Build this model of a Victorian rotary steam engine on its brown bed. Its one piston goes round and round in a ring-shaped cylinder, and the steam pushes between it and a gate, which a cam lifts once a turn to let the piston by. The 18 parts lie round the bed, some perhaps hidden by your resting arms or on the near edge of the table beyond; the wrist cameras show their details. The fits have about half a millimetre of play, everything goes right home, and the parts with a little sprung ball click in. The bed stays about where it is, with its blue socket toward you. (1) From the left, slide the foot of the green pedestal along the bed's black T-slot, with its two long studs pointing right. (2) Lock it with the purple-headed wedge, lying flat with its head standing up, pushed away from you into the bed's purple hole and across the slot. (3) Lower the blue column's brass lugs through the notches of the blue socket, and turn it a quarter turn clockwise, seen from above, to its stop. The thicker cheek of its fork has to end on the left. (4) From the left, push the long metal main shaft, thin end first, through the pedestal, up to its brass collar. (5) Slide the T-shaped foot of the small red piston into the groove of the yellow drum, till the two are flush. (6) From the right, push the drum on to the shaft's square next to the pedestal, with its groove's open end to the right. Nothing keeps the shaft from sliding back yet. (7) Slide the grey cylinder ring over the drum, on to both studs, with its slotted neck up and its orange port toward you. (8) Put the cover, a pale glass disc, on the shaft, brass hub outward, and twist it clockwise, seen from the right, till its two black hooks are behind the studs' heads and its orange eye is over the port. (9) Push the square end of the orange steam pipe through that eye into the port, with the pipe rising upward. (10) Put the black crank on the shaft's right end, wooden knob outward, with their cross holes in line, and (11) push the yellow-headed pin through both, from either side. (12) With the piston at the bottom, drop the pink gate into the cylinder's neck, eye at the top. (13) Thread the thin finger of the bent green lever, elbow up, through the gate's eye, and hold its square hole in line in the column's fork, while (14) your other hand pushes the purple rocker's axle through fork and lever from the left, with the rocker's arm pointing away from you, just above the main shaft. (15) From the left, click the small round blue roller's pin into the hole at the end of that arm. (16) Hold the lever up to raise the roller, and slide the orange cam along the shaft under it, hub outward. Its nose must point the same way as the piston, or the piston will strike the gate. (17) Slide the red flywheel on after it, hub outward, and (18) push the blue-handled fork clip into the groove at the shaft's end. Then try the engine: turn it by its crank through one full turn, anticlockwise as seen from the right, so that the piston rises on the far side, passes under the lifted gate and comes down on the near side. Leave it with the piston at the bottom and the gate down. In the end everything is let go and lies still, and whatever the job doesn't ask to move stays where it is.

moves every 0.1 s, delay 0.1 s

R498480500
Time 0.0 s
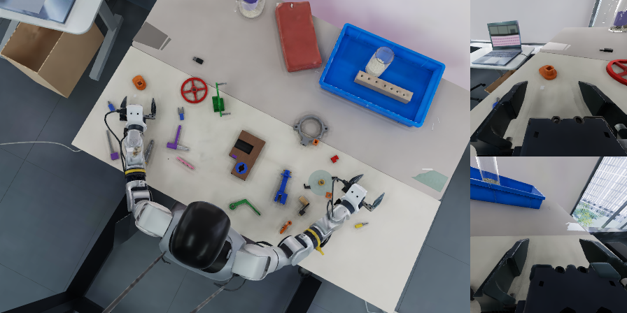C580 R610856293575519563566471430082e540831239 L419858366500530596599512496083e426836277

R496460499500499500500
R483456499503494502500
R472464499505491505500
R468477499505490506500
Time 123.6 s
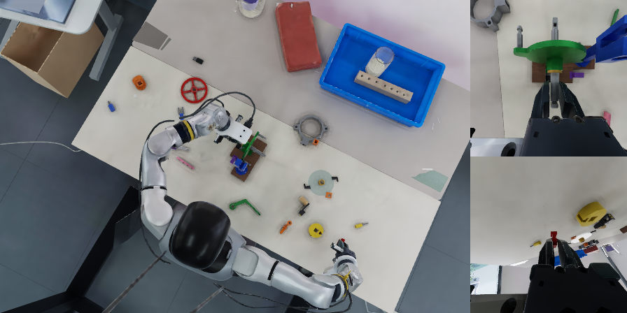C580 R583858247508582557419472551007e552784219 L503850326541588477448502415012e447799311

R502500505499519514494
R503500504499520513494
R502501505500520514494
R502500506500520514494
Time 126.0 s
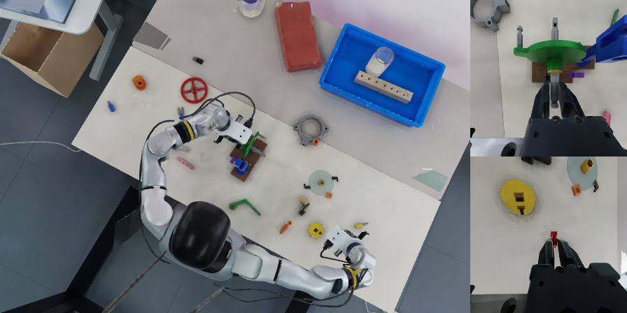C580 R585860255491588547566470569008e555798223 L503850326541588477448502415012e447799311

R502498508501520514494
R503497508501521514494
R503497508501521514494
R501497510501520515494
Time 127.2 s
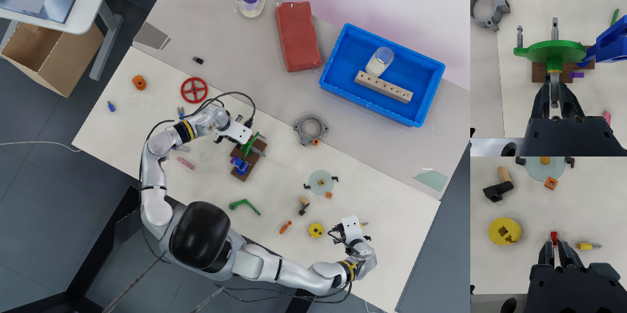C580 R585865258485585550596500529008e555802225 L503850326541588477448502415012e447799311

R502502504502503501494
R503499504
R502498504
R502498504
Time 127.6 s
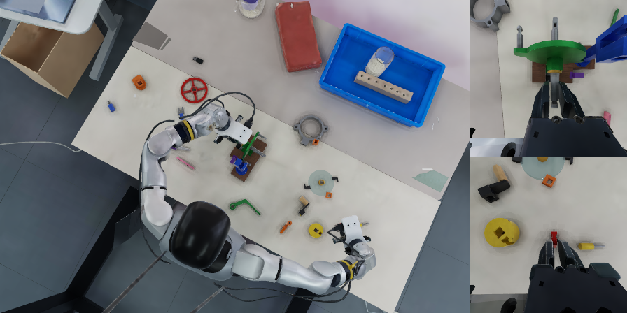C580 R585866258486585550596500527008e555803225 L503850326541588477448502415012e447799311

R501498504
R501498504
R501498504
R501498502
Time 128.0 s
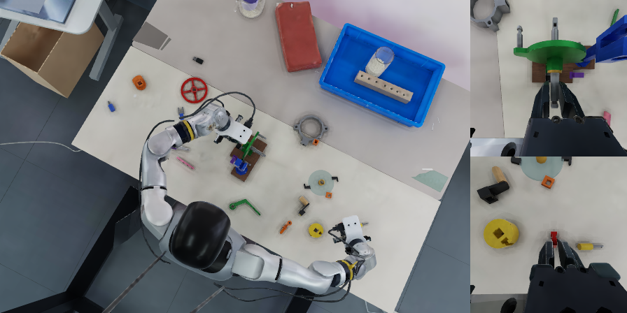C580 R585866259486585551596500527008e555803225 L503850326541588477448502415012e447799311

R501499501
hold
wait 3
R500500500500499500516
R500500500500499500516
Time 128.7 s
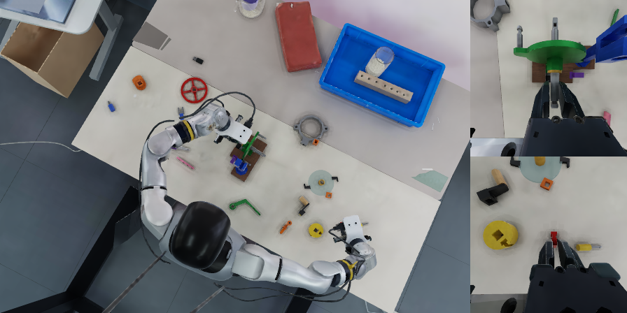C580 R586865259486584552596500526010e555803225 L503850326541588477448502415012e447799311

R500500501500500500512
hold
hold
hold
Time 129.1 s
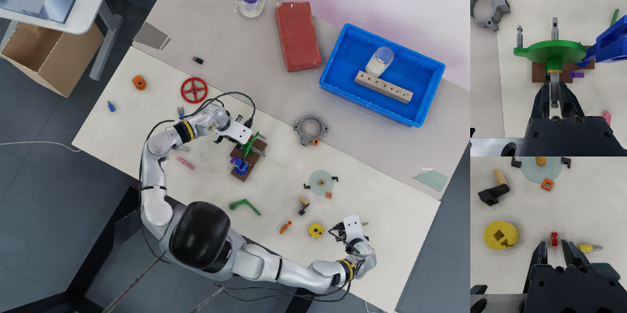C580 R585865259485584552596501527022e555803225 L503850326541588477448502415012e447799311

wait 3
R501493495
R502485490498500499500
R503480487497500499500
R501480489
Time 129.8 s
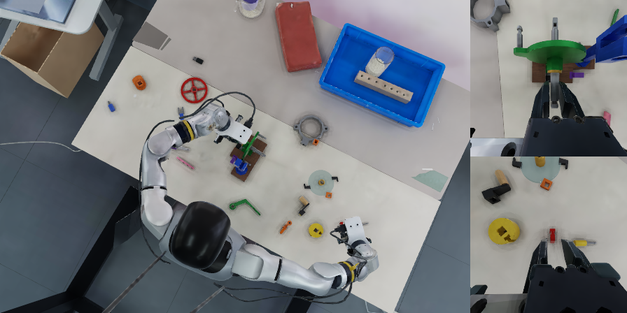C580 R587860256487586550596499527022e555799224 L503850326541588477448502415012e447799311

R499488494492500499508
R498494499486500497508
R496500501480500496505
R495504498477500496500
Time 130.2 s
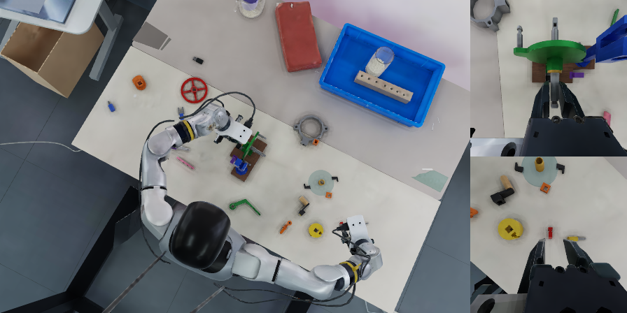C580 R587856257490591540596499527029e555792224 L503850326541588477448502415012e447799311

R496503497476501495500
R497502497477501494500
R499500498478501494500
R499499499478500494500
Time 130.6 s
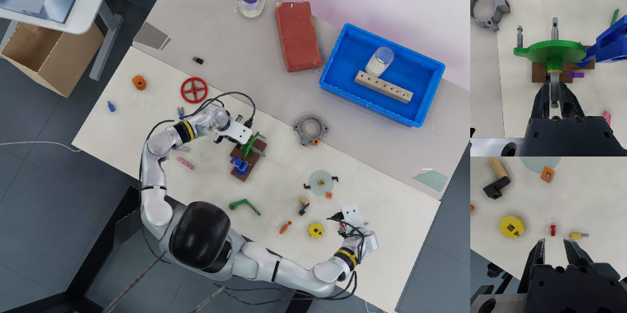C580 R586856257496598519596499526029e555789225 L503850326541588477448502415012e447799311

R499500500485499496500
R500500498492500497500
R500501498
R499501502
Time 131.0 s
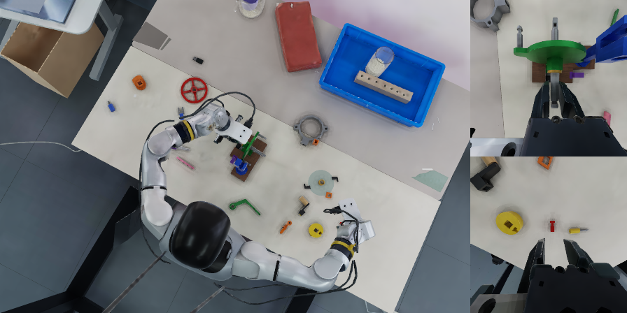C580 R586855257500600503597499526030e555790228 L503850326541588477448502415012e447799311

R500500502
R500500502
R500500502
R500500502
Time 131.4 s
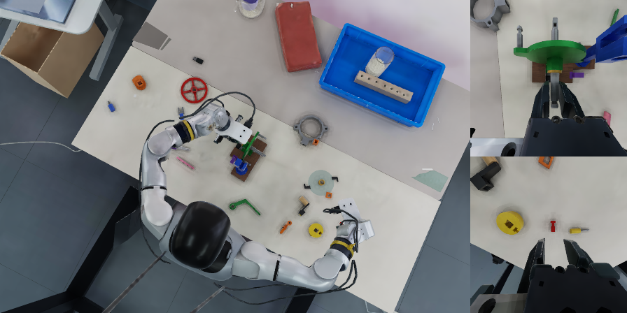C580 R586855257501600503597499526030e555790228 L503850326541588477448502415012e447799311

hold
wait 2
R500508500501500502500
R500515500501500503500
R501513500
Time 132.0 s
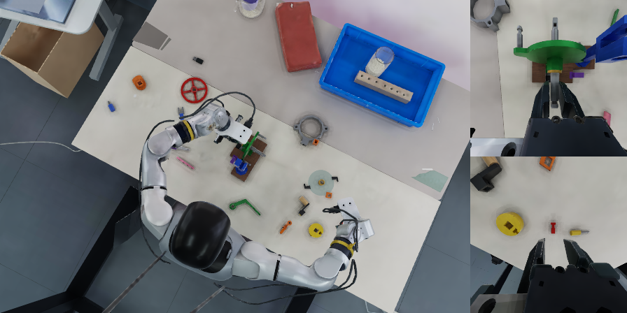C580 R586857257500600503596500528030e556791229 L503850326541588477448502415012e447799311

R502511499501501502500
R501511498
R500513498501502502500
R501508498
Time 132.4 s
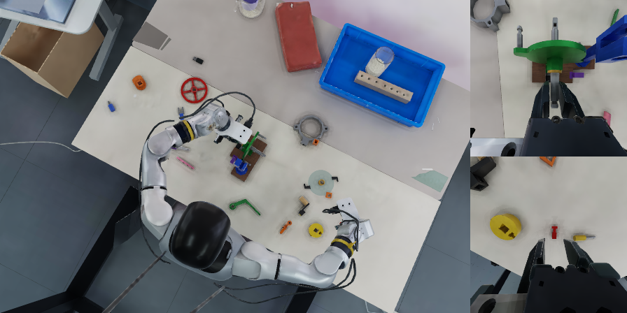C580 R586861257497600504596502528030e556794230 L503850326541588477448502415012e447799311

R501506499
R501507498
R500509498
R500509498
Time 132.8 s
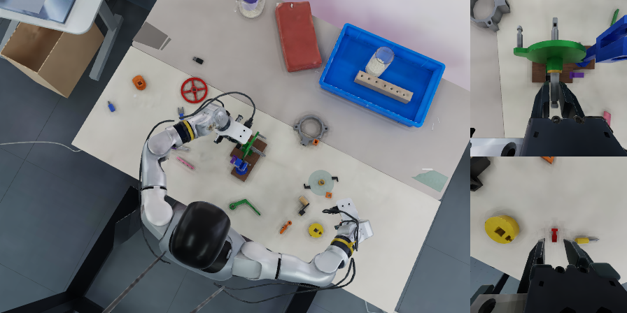C580 R586864257496600504596502527030e556796231 L503850326541588477448502415012e447799311

R500508499
R501505498
R501503498
R501501497500501500471
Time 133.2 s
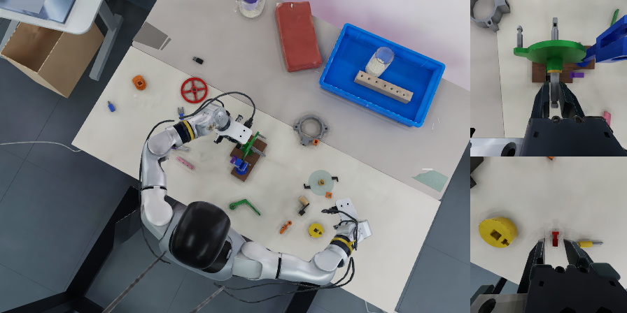C580 R586866258496600505596502527030e556797232 L503850326541588477448502415012e447799311

R500501497500501500471
R500501497500501500484
R500500498500501500494
R500500498500501501494
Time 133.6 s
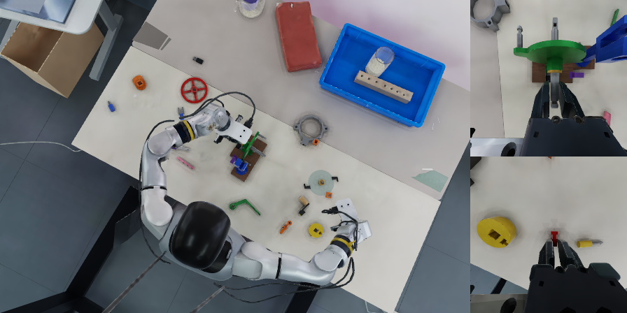C580 R586866258497600505596502527007e556797232 L503850326541588477448502415012e447799311

R500500499500500501494
hold
hold
hold
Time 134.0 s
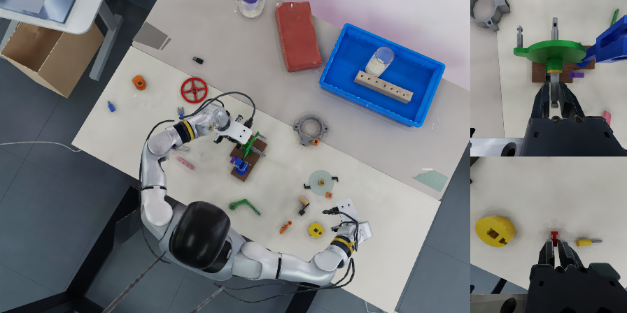C580 R586866257497600505596502527007e556797231 L503850326541588477448502415012e447799311

hold
R497485499501497501494
R495470498502494501494
R490473498505487503494
R485486500507482504494
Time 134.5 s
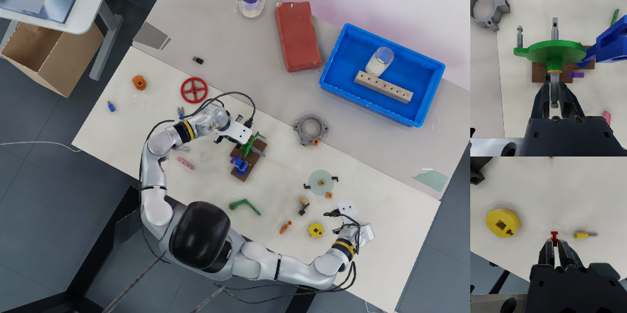C580 R586859255496600506595502532008e556793228 L503850326541588477448502415012e447799311

R482495500508479506494
R482496500509479505494
R483496499509480505494
R483496498509480505494
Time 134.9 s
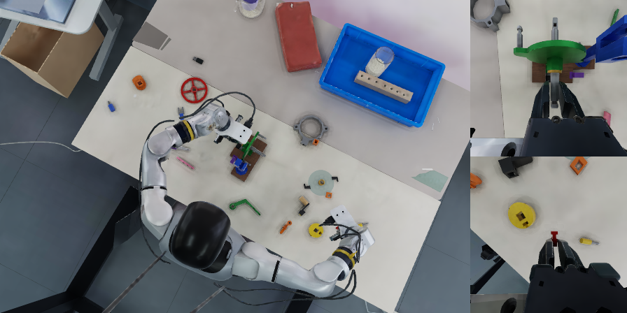C580 R580858254487598512584505553008e555790225 L503850326541588477448502415012e447799311

R484496498509479505494
R485496497509480505494
R487496496509481505494
R488496496508483504494
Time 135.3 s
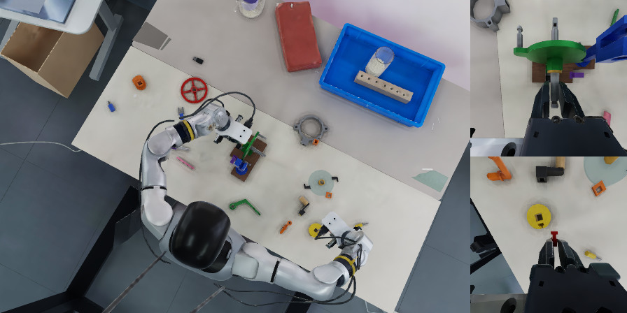C580 R574857253477596518569504572008e554789223 L503850326541588477448502415012e447799311

R491496497506487503494
R492500498504490502494
R494503498503492502494
R494506497503493502494
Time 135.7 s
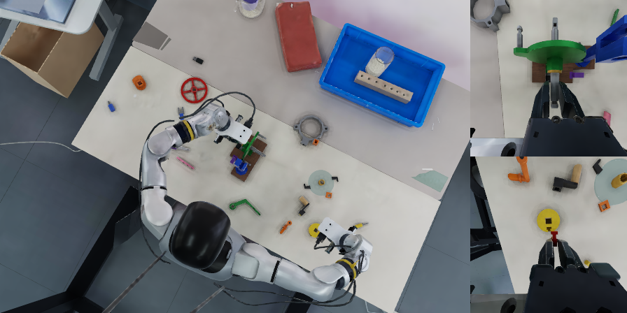C580 R571857252471594520558501581008e554790223 L503850326541588477448502415012e447799311

R495507497503493501494
R496506497502494501494
R498504497501496500494
R500501497
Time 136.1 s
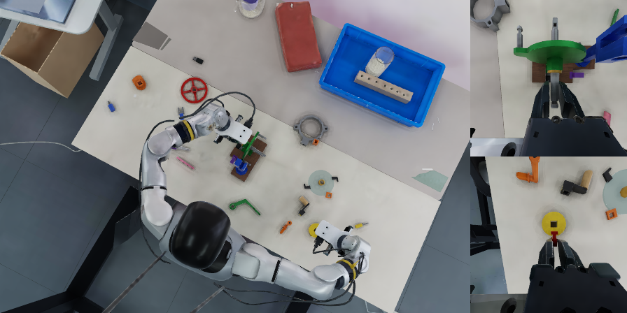C580 R569859252467592520552500585008e554792223 L503850326541588477448502415012e447799311

R501500497
R501500498
R501500498
R501500498
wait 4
R501503501499502500494
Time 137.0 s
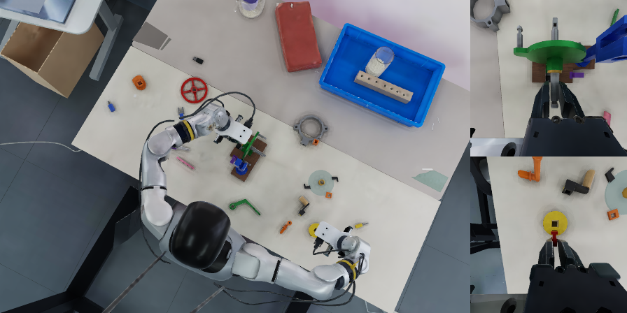C580 R569859251467592520552500586008e554792223 L503850326541588477448502415012e447799311

R502505502498503499494
R501505502498502499494
R499503502
R498501503
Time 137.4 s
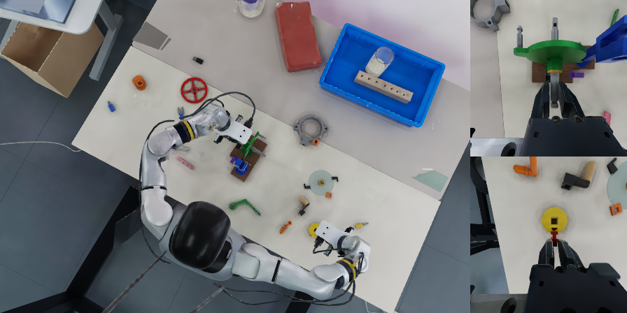C580 R570860251470594518554501584008e554792223 L503850326541588477448502415012e447799311

R498500503
R498500503
R498500503
R498500502
hold
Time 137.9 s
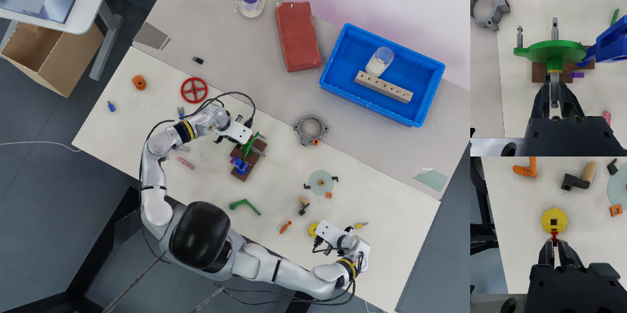C580 R570860251469593518554501584008e555792223 L503850326541588477448502415012e447799311

hold
hold
hold
R500500502501500502494
R500500503502500503494
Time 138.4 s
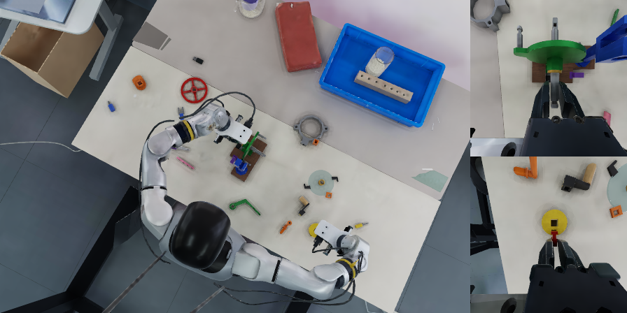C580 R570861251469593518554501584008e555792223 L503850326541588477448502415012e447799311

R501499503503501502494
R502498502
R501500501
R501502500
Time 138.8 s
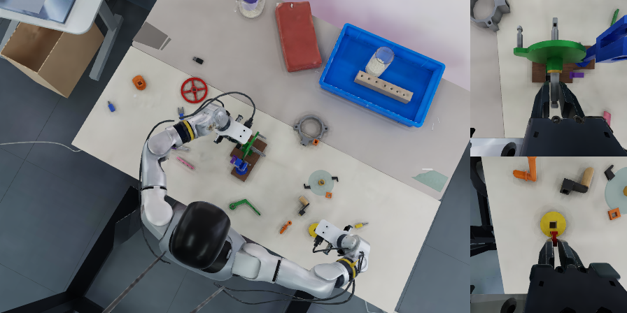C580 R570861252467592520553501584008e555794224 L503850326541588477448502415012e447799311

R501504500
R501505500
R501503499
R501502499
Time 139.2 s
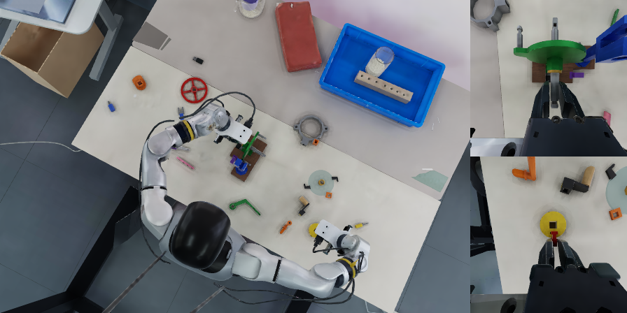C580 R570862252466592521553500585008e555795224 L503850326541588477448502415012e447799311

R501502499
R501502499
R501502499
R500502499
hold
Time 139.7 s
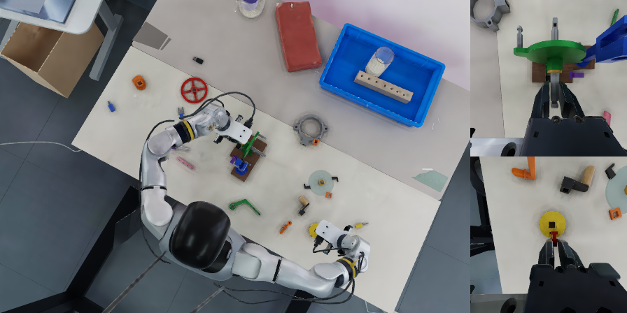C580 R570862252467592521553500585008e555795224 L503850326541588477448502415012e447799311

hold
R500499499
R500497500
R500497499500498502494
R500498497500496504494
R501498499501496503494
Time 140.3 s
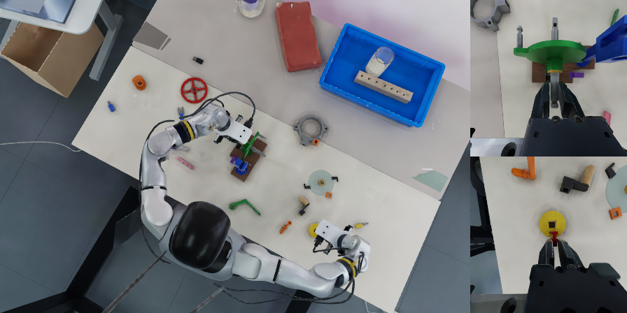C580 R570862252465591520552501585008e555795224 L503850326541588477448502415012e447799311

R501497499
R501498500
R501497501
R501497500
